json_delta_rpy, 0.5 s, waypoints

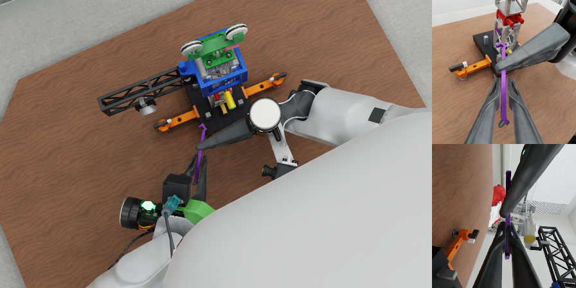R 263 3 108, 9 99 -13, -5 14 99, 3. L 248 22 111, 71 -59 -38, -60 -79 13, 10. Camera 151 45 817, 15 -8 -99, -45 -89 0

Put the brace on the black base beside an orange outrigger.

{"right": {"position": {"x": 0.3, "y": -0.8, "z": -0.3}, "rotation": {"roll": -0.2, "pitch": 0.0, "yaw": -0.1}, "grip": 0.00}, "left": {"position": {"x": -8.9, "y": 8.1, "z": 3.9}, "rotation": {"roll": 0.2, "pitch": 0.0, "yaw": 0.1}, "grip": 0.22}}
